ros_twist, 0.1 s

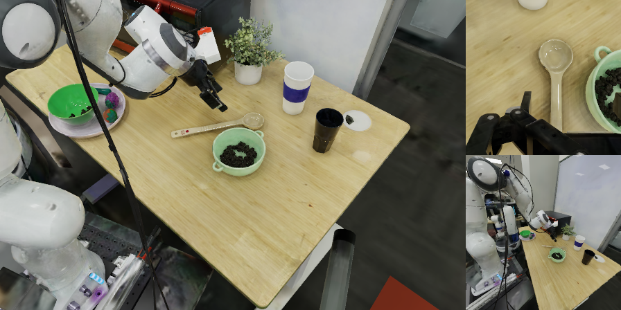R 572 -142 124, 27 -52 -81, -83 -56 9, 88. Camera -130 -480 873, 56 24 -79, 40 -92 0

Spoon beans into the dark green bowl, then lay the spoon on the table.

finished: true
